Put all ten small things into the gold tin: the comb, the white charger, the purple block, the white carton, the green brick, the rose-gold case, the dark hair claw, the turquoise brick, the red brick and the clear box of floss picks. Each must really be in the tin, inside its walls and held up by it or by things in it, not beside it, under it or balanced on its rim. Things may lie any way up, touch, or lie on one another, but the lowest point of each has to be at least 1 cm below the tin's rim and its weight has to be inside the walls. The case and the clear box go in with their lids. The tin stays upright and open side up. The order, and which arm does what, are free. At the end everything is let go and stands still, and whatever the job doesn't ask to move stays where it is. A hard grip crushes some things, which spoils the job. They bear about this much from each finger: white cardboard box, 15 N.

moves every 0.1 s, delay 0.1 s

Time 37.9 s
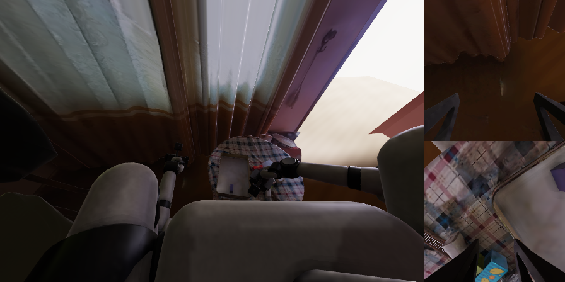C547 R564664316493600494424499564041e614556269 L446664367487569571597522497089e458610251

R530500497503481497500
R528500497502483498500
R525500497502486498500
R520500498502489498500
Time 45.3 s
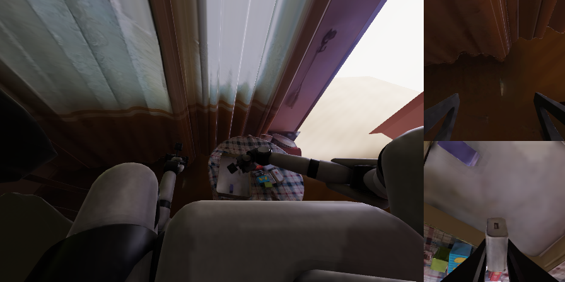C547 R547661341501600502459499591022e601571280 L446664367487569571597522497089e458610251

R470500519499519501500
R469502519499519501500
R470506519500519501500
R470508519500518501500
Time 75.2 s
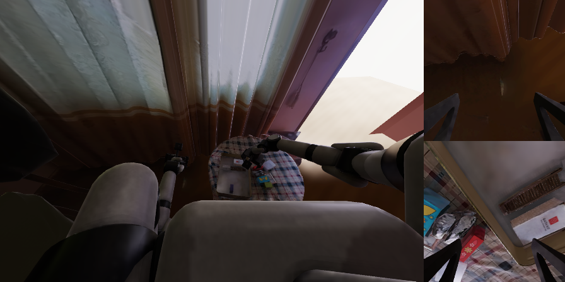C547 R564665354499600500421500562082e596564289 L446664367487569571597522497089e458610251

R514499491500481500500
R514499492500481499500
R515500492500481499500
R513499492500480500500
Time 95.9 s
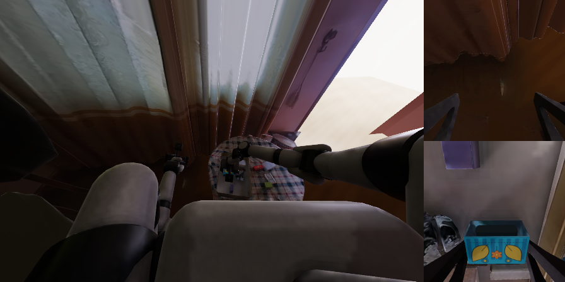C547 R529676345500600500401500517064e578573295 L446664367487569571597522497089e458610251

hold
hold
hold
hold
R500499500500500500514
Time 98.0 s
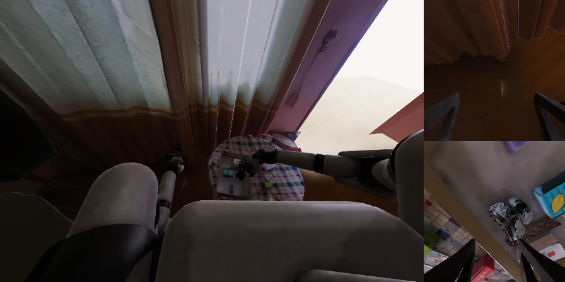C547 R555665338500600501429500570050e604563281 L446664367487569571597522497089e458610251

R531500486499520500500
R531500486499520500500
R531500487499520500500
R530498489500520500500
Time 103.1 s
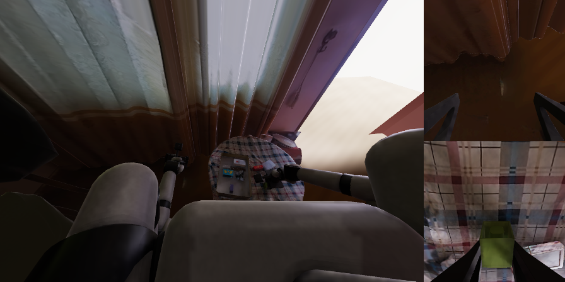C547 R587678325499600499499501600031e613565268 L446664367487569571597522497089e458610251

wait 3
R496490501
R493481503
R488468503
R488460501500501500500
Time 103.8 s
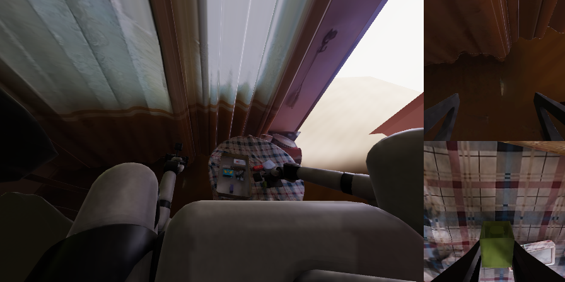C547 R585675326499600501498499600031e613563268 L446664367487569571597522497089e458610251

R482467497500502499500
R475476496499503499500
R467486495499503500500
R460490495499502502500
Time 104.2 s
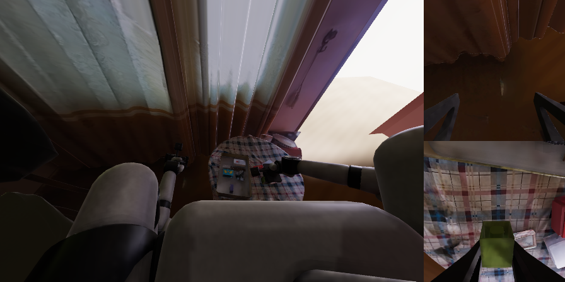C547 R578663326501600502502498600031e614558269 L446664367487569571597522497089e458610251

R460493496499502501500
R461495497499502501500
R460497496499502501500
R460497496500502501500
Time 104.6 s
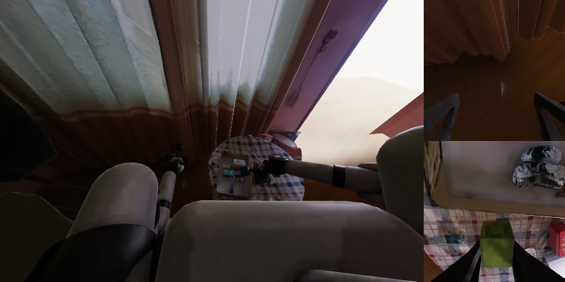C547 R564662325500600501506499600031e610563272 L446664367487569571597522497089e458610251

R460497495499502501500
R460497496499502501500
R460498495
R461498495500502501500
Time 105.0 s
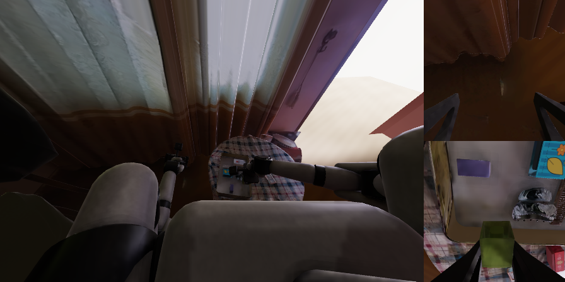C547 R549661325500600501509499600031e604569277 L446664367487569571597522497089e458610251

R464499495
R464500495499503500500
R463500495
R462499496499502500500
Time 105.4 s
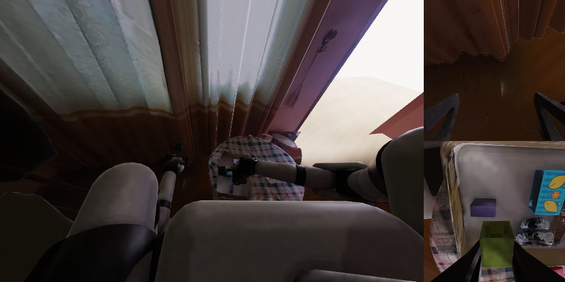C547 R535661324499600501512499599031e595576281 L446664367487569571597522497089e458610251

R463499496500503500500
R463499495
R477511495
R491521497
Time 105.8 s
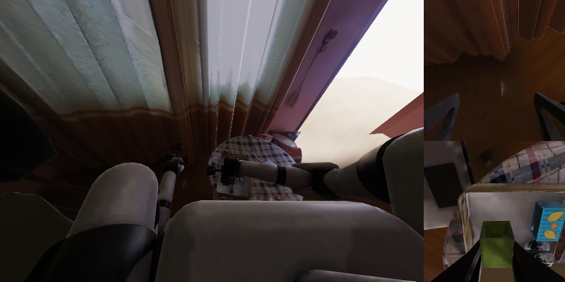C547 R519662323498600501515500599031e584582284 L446664367487569571597522497089e458610251

R503526498
R503521499
R498514500
R497507501
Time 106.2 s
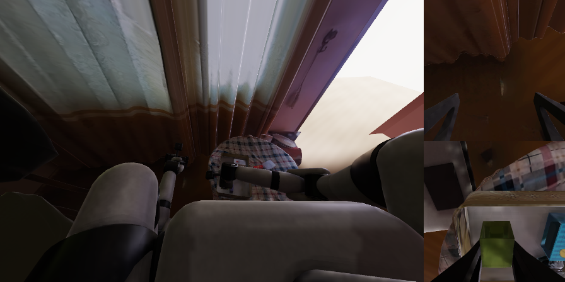C547 R521671322500600500515500599031e581586283 L446664367487569571597522497089e458610251

R499507500
R500507501
R500508501e497500501
R500507500e497499502
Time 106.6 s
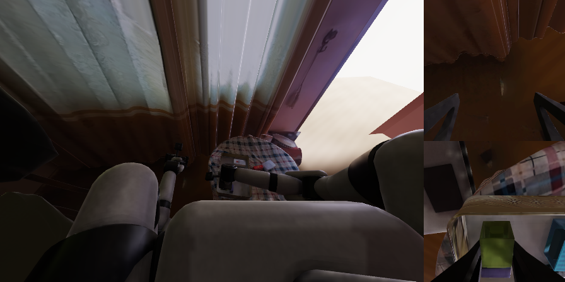C547 R521675322500600501515499599031e580587282 L446664367487569571597522497089e458610251

R499506499
R499505501
R499505500
R499502500
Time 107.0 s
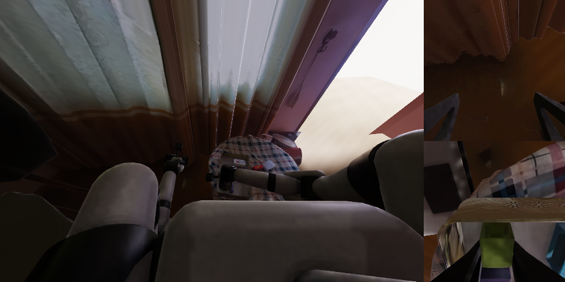C547 R521677322500600500515500599031e579588282 L446664367487569571597522497089e458610251

hold
hold
hold
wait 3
R500499500500500500514
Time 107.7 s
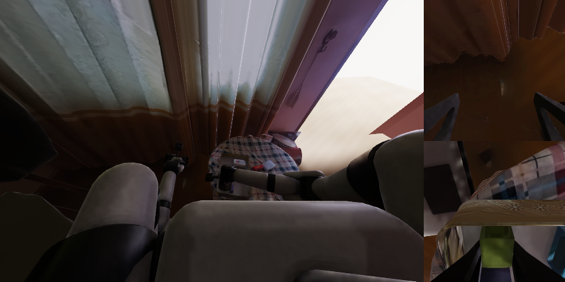C547 R520677322500600500515500599031e579588282 L446664367487569571597522497089e458610251

R500499500500500500508
R500498500
R500498500
R500480501
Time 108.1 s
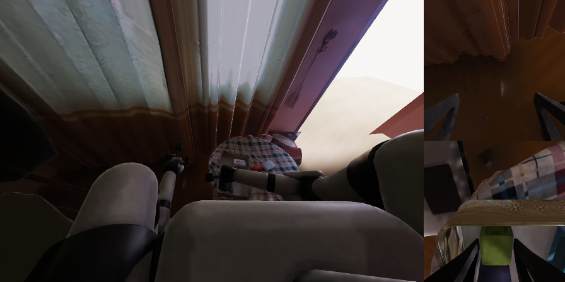C547 R520677322500600500515500599040e579587282 L446664367487569571597522497089e458610251

R501463500
R512464504500505501500
R527478506500511502500
R540493504499515502522
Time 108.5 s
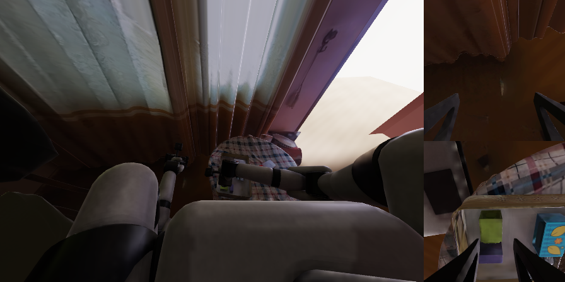C547 R521666325497600502519498598039e583584283 L446664367487569571597522497089e458610251

R542500500499515501522
R537501500499515502514
R536501501500515503500
R537501501500515503500
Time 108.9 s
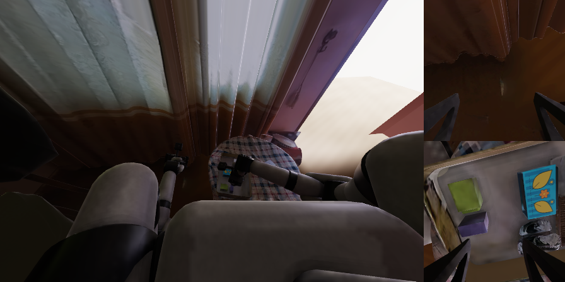C547 R537665328494600504540499592061e593586275 L446664367487569571597522497089e458610251

R536502500500515503500
R534501501500515503500
R534501501501514502500e513501482
R533501501501514502500e512501482
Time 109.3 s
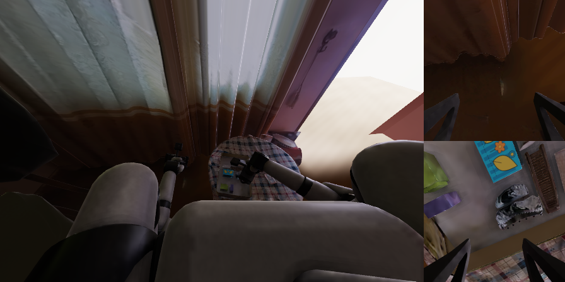C547 R551665331491599507559499581061e598588266 L446664367487569571597522497089e458610251

R533500503501514503500
R533499504502514503500
R531500502501514503500
R530501501501514503500
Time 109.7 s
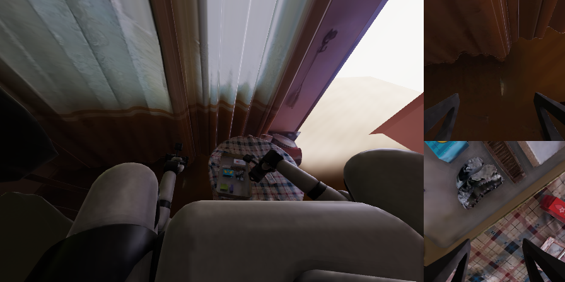C547 R566665333490599512575499566061e602590259 L446664367487569571597522497089e458610251

R531500503502514503500
R531500504503514502500
R529501504502514502500
R524501504502513503500
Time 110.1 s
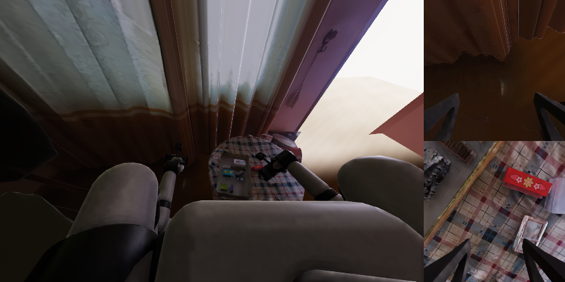C547 R581665336491598518587498549061e602593253 L446664367487569571597522497089e458610251

R521500504502511503500
R518502502501509502500e500501497
R508502500500505501500e501498500
R508500501500504500500
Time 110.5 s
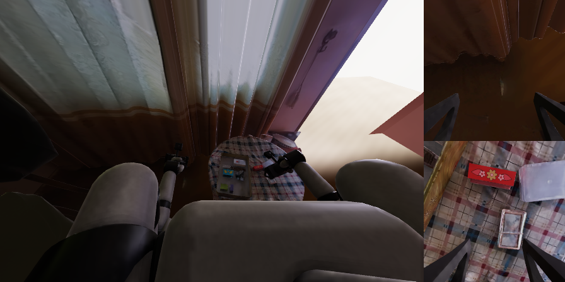C547 R589665337491597522593500536061e600596251 L446664367487569571597522497089e458610251

R510498503501504501500
R512498503501505501500
R506500501501504501500
R503501499500503501500
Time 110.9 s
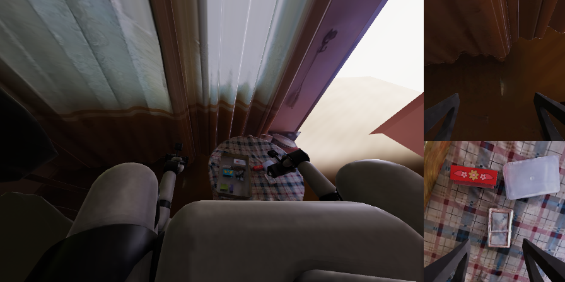C547 R594665339493597524595499531061e600596251 L446664367487569571597522497089e458610251

R505501500500503501500
R506500501500503501500
R506500501500503501500
hold
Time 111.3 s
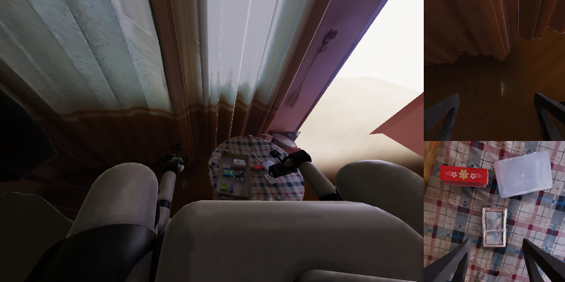C547 R597665339494597525596499527061e599597250 L446664367487569571597522497089e458610251

hold
R497499500
R498499500
hold
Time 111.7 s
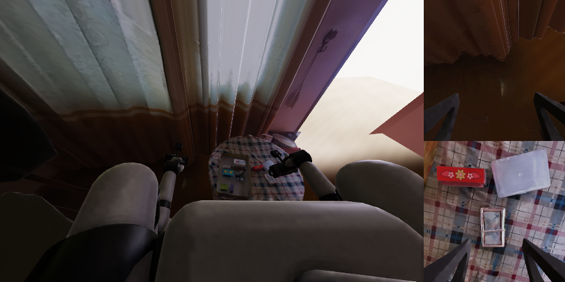C547 R597665339494597525597500526061e599597250 L446664367487569571597522497089e458610251

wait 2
R499505500
R499511499
R499515499
R497515499
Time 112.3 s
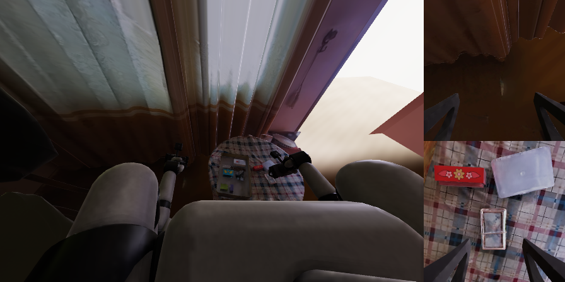C547 R597669339492596525597501525061e598597251 L446664367487569571597522497089e458610251

R498515499
R499514500
R500508500
R500507500
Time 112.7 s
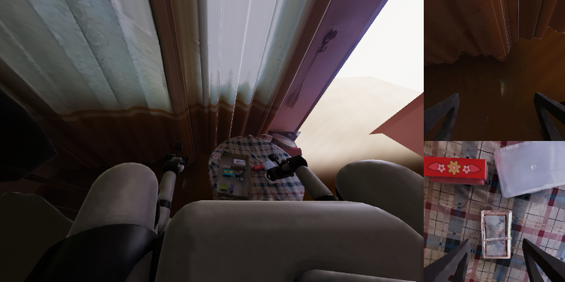C547 R596674338492597525597501525061e596599251 L446664367487569571597522497089e458610251

R500507501
R500509500
R500505501
R501504501
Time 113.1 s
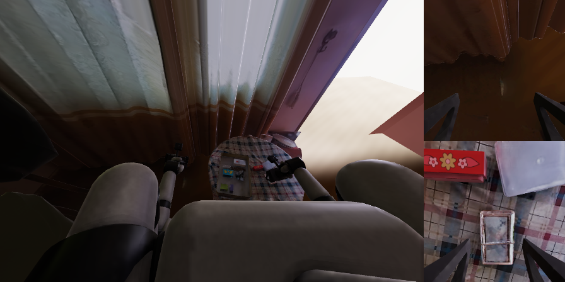C547 R596678338492597524597502525061e595599251 L446664367487569571597522497089e458610251

R500504502
R500506501
R499506501
R500503502
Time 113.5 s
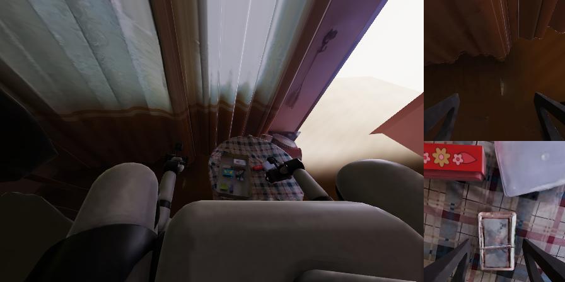C547 R596680338492597524597502525061e595600252 L446664367487569571597522497089e458610251

R500500502501500499495
R500498502501500499495
R501498501501499499492
R500498501501499499492
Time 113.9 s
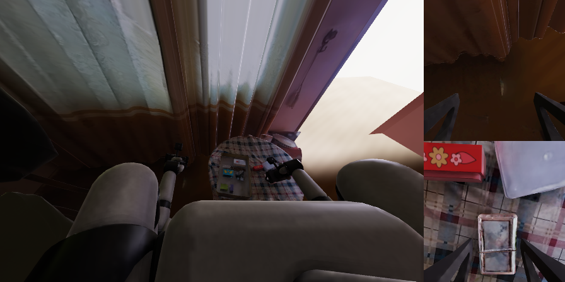C547 R596681338492597525597501525055e594600252 L446664367487569571597522497089e458610251

R501498501500500499492
R501498500500500499492
R501498500500500499492
R501499500500500500492
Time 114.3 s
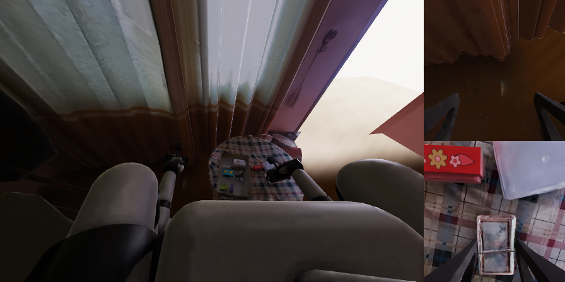C547 R596681339493596526597500525044e594600252 L446664367487569571597522497089e458610251

R500499500500500500495
R499499500500500500495
R499499500500500500506
hold
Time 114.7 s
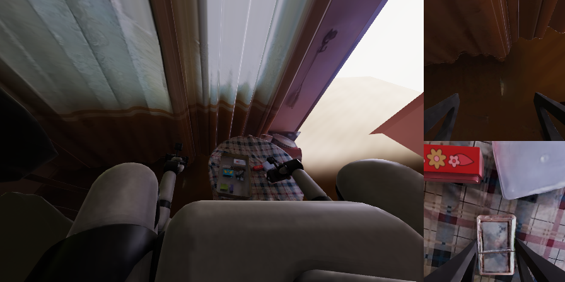C547 R596681339493596526597500525043e595599252 L446664367487569571597522497089e458610251

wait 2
R496480502500497500500
R493462503500493500500
R486461508501488500500
R480470510500486500500
R472481511499484501500
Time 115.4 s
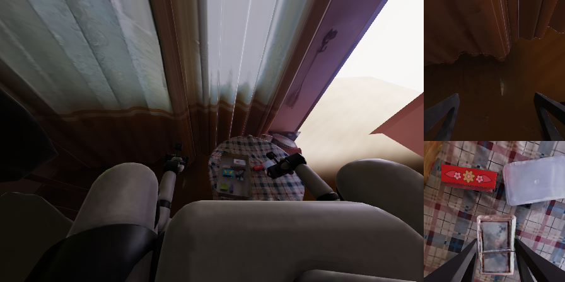C547 R593669341492596525593498536043e599596252 L446664367487569571597522497089e458610251

R470483514499484501500
R471487518501484500500
R471490520501485500500
R470496517500485500500
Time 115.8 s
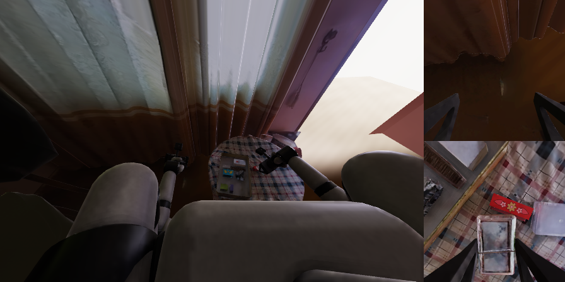C547 R579664346485596522583500556043e602590260 L446664367487569571597522497089e458610251

R469496518500485500500
R466495520501484501500
R467496520501484501500
R468496519500485501500
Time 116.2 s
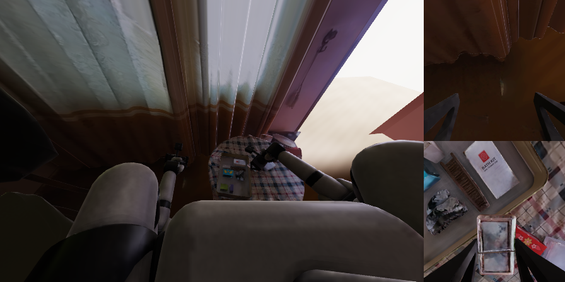C547 R566664351482597518569500572043e600586269 L446664367487569571597522497089e458610251

R466496518500485501500
R465495519501484501500
R465496518500484501500
R465497517500484500500
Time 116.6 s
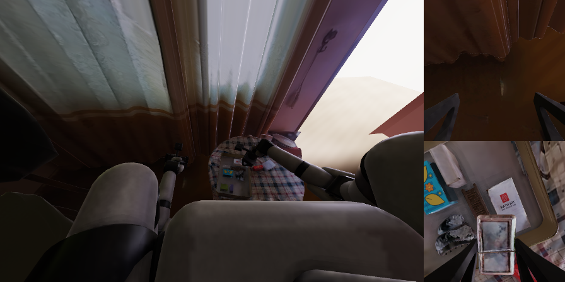C547 R554664358478597514552500585043e594583279 L446664367487569571597522497089e458610251

R465497517500484500500
R463496517500484501500
R464497517500484501500
R464497516500484501500
